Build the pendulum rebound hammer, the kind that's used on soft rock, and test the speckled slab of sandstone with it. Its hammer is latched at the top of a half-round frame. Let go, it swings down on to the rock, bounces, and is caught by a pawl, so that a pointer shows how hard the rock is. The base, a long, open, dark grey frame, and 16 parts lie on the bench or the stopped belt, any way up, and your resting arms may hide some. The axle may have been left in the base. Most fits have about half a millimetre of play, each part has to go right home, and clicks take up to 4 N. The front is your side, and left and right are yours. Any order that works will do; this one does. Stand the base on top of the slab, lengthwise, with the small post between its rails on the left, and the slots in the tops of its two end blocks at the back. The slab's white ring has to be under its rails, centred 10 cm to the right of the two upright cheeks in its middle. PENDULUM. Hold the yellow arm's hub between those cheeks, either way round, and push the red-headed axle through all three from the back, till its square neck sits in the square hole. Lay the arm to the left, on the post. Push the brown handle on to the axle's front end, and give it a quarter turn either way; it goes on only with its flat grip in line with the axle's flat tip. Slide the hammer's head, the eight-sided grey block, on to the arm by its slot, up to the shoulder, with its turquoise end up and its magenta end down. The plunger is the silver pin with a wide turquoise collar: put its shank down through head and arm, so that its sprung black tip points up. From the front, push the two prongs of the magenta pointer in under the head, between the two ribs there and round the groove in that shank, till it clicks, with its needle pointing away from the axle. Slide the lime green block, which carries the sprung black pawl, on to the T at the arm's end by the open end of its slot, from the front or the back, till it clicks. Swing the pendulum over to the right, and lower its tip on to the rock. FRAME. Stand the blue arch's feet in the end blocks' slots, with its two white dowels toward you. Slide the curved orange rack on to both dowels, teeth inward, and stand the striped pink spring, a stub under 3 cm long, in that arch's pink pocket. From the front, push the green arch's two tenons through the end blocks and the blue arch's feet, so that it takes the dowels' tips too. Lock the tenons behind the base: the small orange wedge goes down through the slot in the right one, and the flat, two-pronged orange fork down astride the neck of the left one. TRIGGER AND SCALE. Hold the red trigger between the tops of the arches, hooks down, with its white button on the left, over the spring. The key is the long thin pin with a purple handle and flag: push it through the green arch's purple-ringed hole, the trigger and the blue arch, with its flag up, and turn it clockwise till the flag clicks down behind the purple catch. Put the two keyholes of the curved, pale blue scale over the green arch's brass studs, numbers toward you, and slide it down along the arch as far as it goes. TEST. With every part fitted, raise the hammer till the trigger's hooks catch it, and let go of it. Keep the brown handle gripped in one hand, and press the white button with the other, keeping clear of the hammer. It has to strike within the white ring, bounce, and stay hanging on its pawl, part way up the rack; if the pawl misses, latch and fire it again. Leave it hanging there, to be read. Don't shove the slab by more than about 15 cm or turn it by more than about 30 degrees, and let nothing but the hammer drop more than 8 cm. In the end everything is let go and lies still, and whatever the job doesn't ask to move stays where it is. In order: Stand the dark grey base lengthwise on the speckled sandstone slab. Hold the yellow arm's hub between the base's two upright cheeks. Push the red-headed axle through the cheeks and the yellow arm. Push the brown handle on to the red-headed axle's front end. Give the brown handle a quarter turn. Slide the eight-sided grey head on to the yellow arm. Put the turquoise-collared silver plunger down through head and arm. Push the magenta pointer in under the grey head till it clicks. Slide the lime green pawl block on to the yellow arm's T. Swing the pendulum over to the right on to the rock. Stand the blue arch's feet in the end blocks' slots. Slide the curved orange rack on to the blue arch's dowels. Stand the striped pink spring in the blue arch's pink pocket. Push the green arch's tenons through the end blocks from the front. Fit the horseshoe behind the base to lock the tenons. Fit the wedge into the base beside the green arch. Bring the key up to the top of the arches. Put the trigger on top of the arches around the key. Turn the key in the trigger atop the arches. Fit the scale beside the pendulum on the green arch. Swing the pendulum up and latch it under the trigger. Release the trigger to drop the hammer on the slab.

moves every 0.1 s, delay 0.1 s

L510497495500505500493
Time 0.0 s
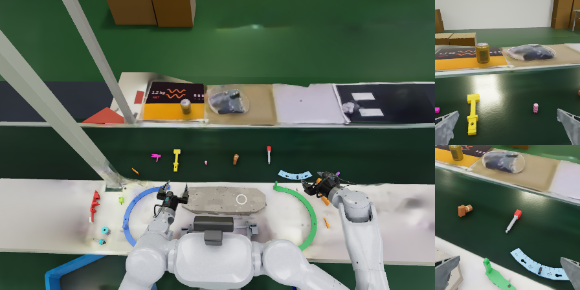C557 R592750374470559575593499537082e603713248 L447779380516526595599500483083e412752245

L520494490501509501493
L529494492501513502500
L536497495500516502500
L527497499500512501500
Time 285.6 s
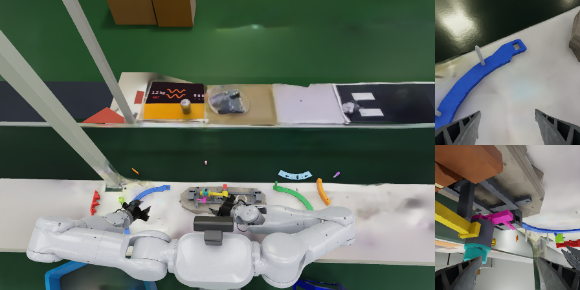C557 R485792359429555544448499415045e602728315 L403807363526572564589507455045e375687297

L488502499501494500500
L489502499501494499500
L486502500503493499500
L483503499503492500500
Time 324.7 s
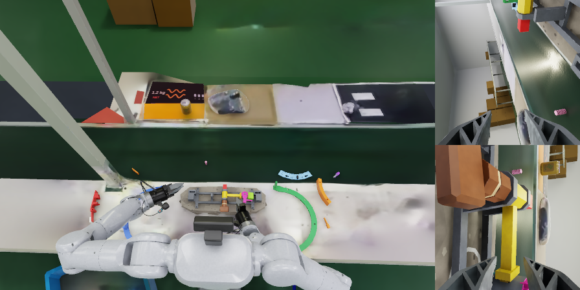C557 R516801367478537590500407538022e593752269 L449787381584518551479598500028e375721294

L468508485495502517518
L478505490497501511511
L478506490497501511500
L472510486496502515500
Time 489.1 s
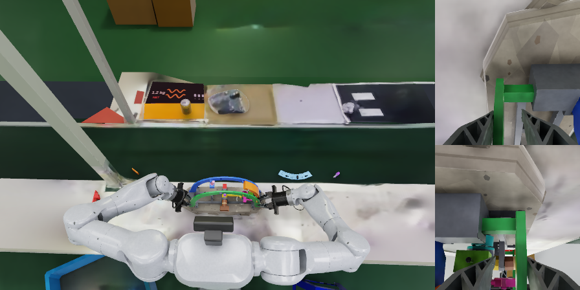C557 R541805364413550501498499400023e606733296 L462806365550586499502500600023e379716315

R499500504 L500500505
R500500504 L500500504
R500499502 L501499503
L501499501
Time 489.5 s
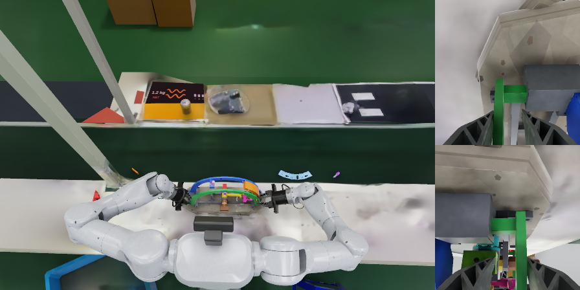C557 R541805366413550501498499400023e606734297 L462806367550586499502500600023e379716316

hold
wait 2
R505497500 L496495500
R510494500 L494490500
R514493500 L492488501
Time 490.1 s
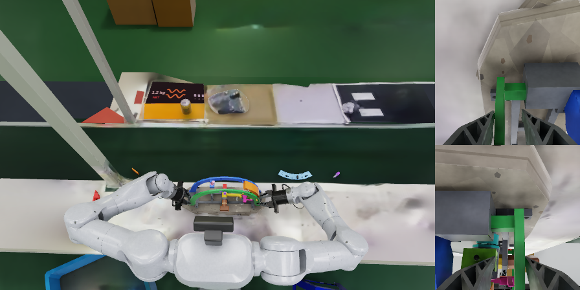C557 R542804366413549501498499400023e606733297 L461804367550586499502500600023e378716315

R512494500 L494489501
R512495500 L494490501
R511495500 L495491500
R511496500 L495491500
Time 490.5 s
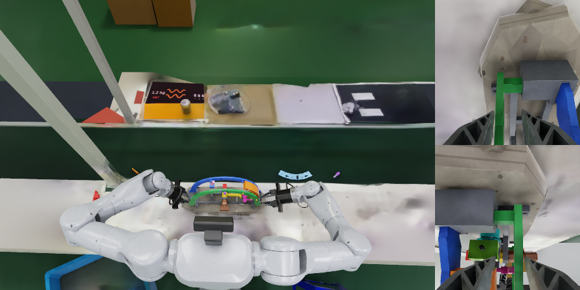C557 R546802365413550501498499400023e607731296 L458801367550586499502500600023e377714313

R509496500 L495492500
R508496500 L495493500
R508496500 L496494500
R506498503501500500540 L498496502500500500540
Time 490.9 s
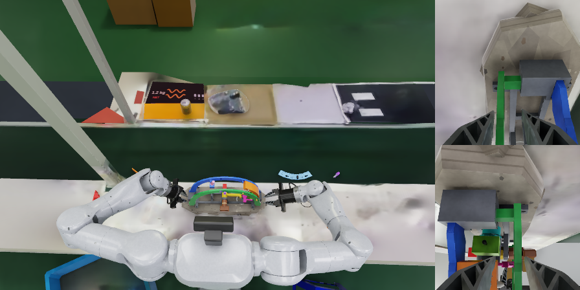C557 R549800365413550501498499400023e608730296 L456798367550586499502500600023e377713311

R503500505501500499540 L500498505500499500540
R500500506500500500540 L500499506500499500540
R499500505500500500526 L500500505500500500527
R500500506500500500514 L500500505500500500515
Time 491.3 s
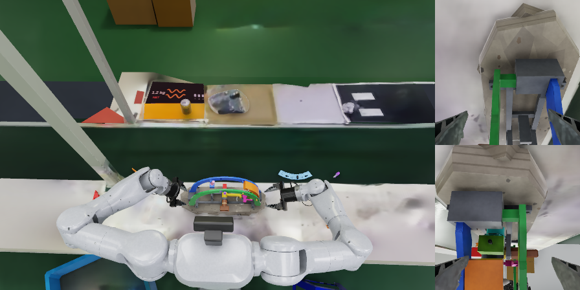C557 R550800367413550501498500400077e607731297 L456797368550586499501500600077e377713312

R500500506 L501500505500500500505
R500500506 L501500505
R499500505 L500500505
R500501505 L500500505
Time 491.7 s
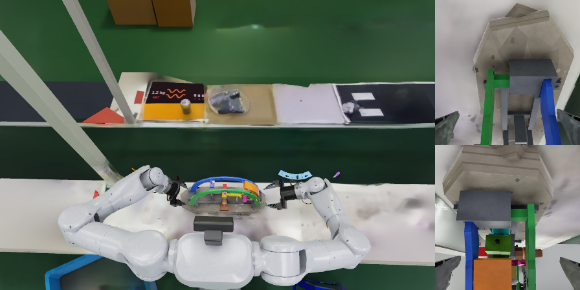C557 R550800369414550501498500400081e607732298 L456797370550587499501500600082e377713313

R500501505 L500500505
R500500505 L501500505
R499500505 L500500505
R500500503e500497505 L500499503
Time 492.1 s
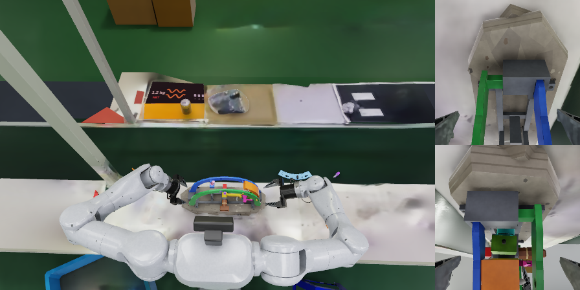C557 R550800371414550501498500400081e606733299 L456797372550587499501500600082e378713314

Re501496504 L500500501
hold
hold
hold
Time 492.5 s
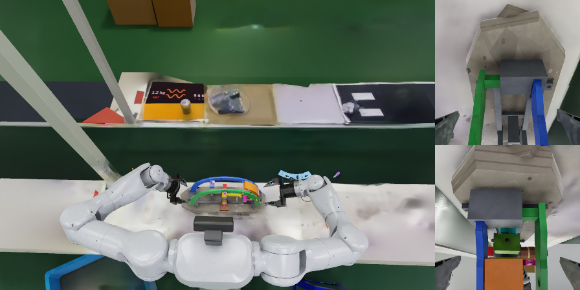C557 R550800372413550501499500400081e606732300 L456797373550587499501500600082e378714315

hold
R496504500 L503504500
R491506500 L505508500
R488506499 L506511498
R492504498 L503508498
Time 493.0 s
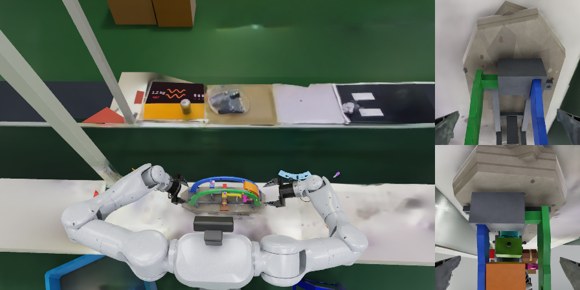C557 R548801372414550502498500400081e606733300 L458799373550586500501500600082e379714316

R493504498 L503507498
R492505499 L503507499
R490505498 L504508498
R490505498 L503508499
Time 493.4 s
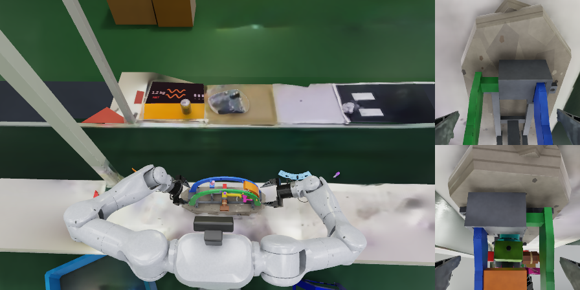C557 R546803372414550502498500400081e605734301 L459802373550586500501500600082e379715317

R492504498 L502506499
R493503498 L502505499
R493503499 L502506499
R493504499 L502506499
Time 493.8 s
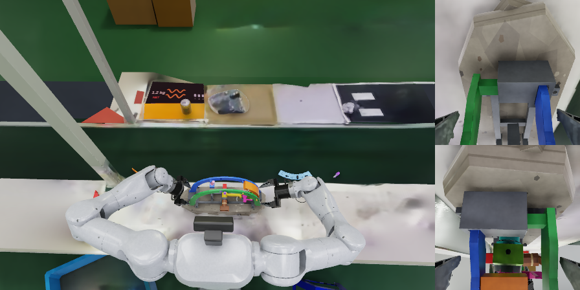C557 R544804372414550502498500400081e605735301 L460804373550586500501500600082e380716318

R493504498 L502506499
R494504498 L503506499
R493504498 L502506499
R493503499 L502505499
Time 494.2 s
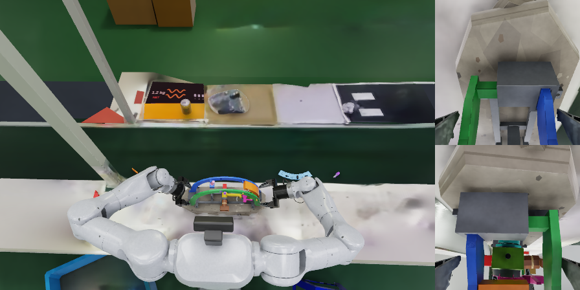C557 R542805372414550502498500400081e604735301 L462805373550586500501500600082e381717319

R495502498500499501486 L501503499500500500487
R497501498500499501486 L500502499500500500487
R498501498499500500492 L499502499500500500492
R498501499 L499502499
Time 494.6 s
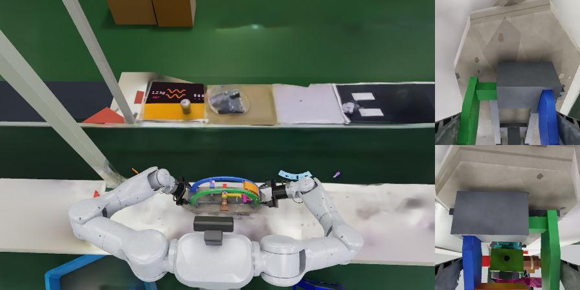C557 R541805372413550501498500400068e604736302 L462806373551586500501500600070e381717320

hold
hold
R500501500500500500495 L499501500500500501495
R500501502500500500495 L499501501500500501495
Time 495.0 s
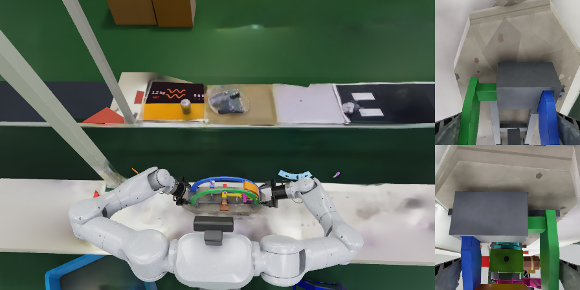C557 R541805372413550501498500400066e604736302 L462806373550586500501499600068e381718320

R500500503500500500492 L500500502499500500492
R500500503500500500494 L500500502499500500494
R500499503500500500492 L500500502500501500491
R500499503500499500495 L500500502500501500493
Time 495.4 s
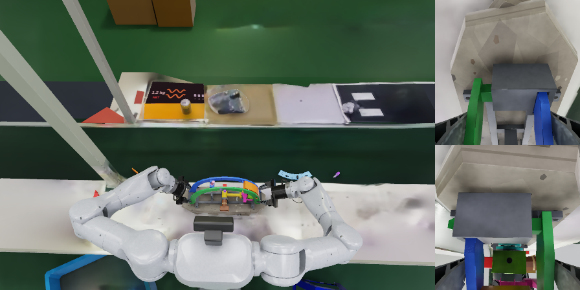C557 R541805373413550501498500400058e603737302 L462806374550586500501499600059e381718320

R500500503500499500492 L500500502499500500491
R500500504500500500494 L501500502499500500494
R500500503500500500460 L501500501500500500460
R500500501500500500460e501496503 L501500500500500500460
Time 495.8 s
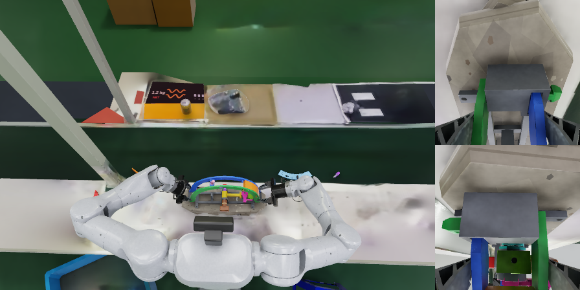C557 R541805374413550501499499400051e603737303 L462806375550586500501500600051e382718321

R500500501500500500460e502496502 L501500500500500500460
R500500501500500499460 L501500500500500500460
L501500500500500500460
hold
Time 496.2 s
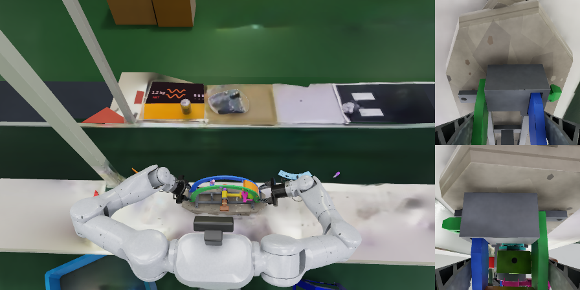C557 R541805374413550500499499400051e603736304 L462806375550586500501500600052e382718321

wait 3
R500498501 L501498500
R500497501 L501497500
R498497500 L499497500
R497497500501501501490 L497497500
R497497500 L498497500
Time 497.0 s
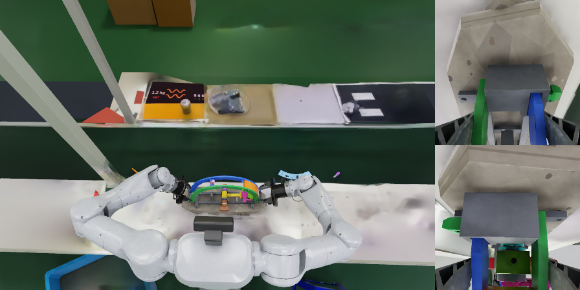C557 R540805373414550501499499400051e604736303 L461806375550587499501500600052e381718321

R497497500 L497497501500501500490
R496497500 L496497501
R496497500 L497497501
R497497500500501500490 L497497501
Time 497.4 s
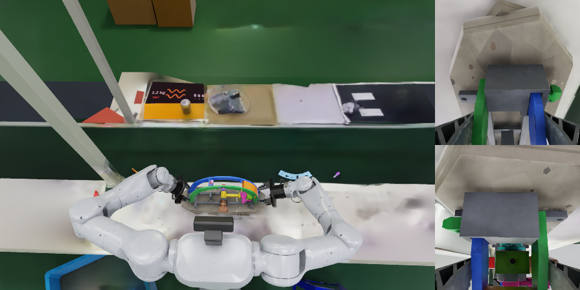C557 R539805373413550501498499400051e604736303 L460806374550587499502500600052e381717320

R496497499 L497497501
R497497500 L498497502501501500490
R499499501 L499499502
R499500502 L500500502
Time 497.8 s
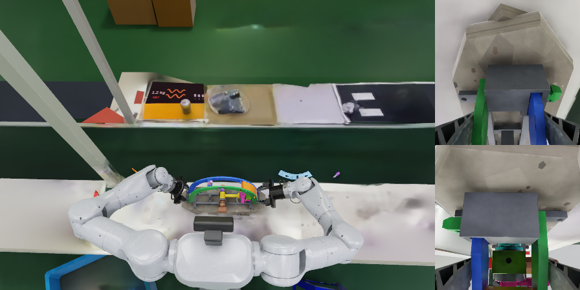C557 R538805372414550502498499400051e604735302 L459806374550587499502500600052e381717320

R499500502 L500500502
R499500502 L500500502
L500500502
R499500502 L500500502
R499500502 L500500502
R499500502 L500500502
R499500502 L500500502
R499500502 L500499502
R499500502 L500499502
R499500502 L500500502
R499500502 L500500502
R499500502 L500500502
R499500502 L500499502
R499500502501501500515 L500499502500500500515
R499500502501501500515 L500500502500500500515
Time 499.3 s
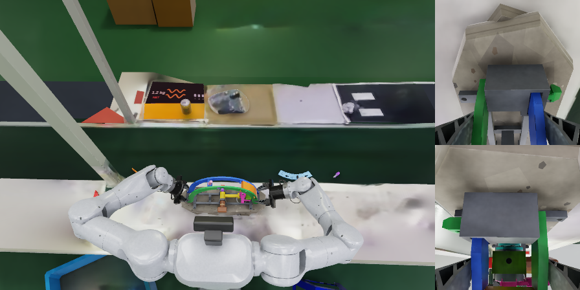C557 R538805372414550502498499400052e604735302 L459806374550587498502500600052e381717320

R500500502501500500513 L500500502500500499513
hold
hold
hold
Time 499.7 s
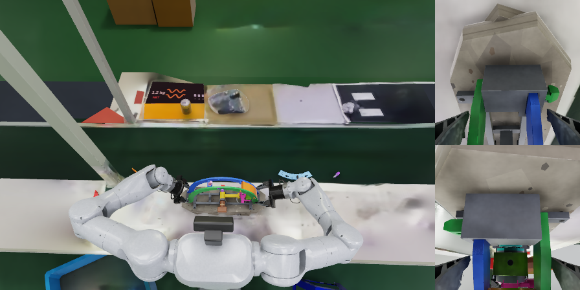C557 R538806372414550502497500400065e604735302 L459806375550586499503500600065e381717320

hold
R504497500 L498496500
R507495500 L496492500
R510494500 L495490501
R510495500 L495491502
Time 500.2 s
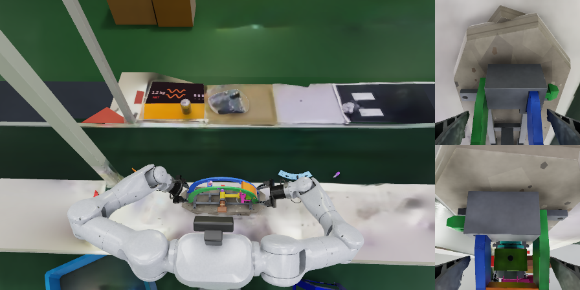C557 R540804372413550502498500400065e605735302 L458804374550586498503501600065e380716319

R509496500 L496492501
R508496500 L497492501
R507497500 L498494501
R510496500 L496492501
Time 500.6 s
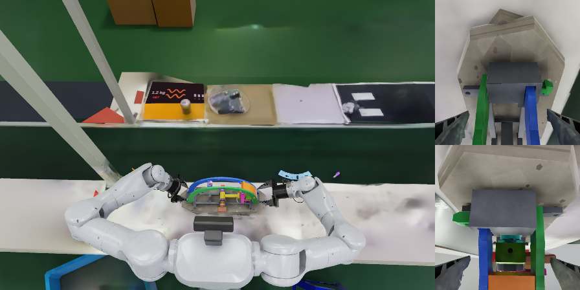C557 R542803372413550502498500400065e605733301 L456802375550586498502500600065e379715317

R513494500 L494488500
R516492501 L493486502
R514493500 L493487502
R509496500 L496492501
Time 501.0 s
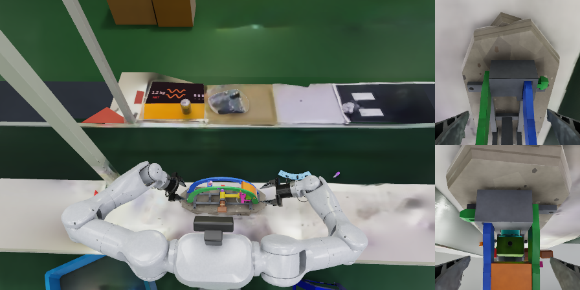C557 R547800372413550502498500400065e606732301 L454797375550586498503501600065e378714316

R504499500 L499497501
R502500500
hold
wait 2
L492496503503502503481
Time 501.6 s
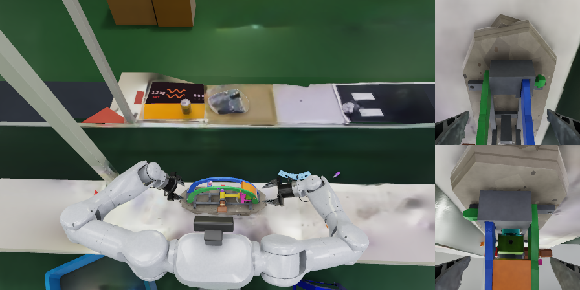C557 R548800372413550502498500400065e606731300 L453797375550586498502500600065e378713315

L483493507505503506481
L475497513507505510488
L470503517508506512500
L478504512506504508500
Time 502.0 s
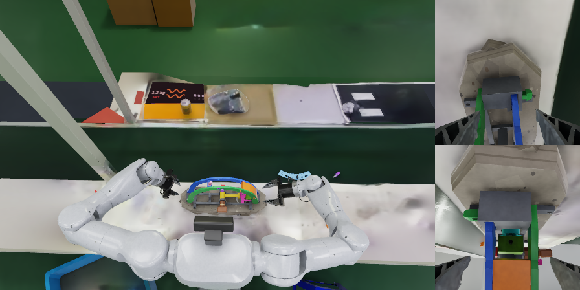C557 R548800372414550502498500400065e606731300 L444796380538592504510492599046e378712314

L478505511505504508500
L471507515506506511500
L477505513505504509500
L478505512505504509500
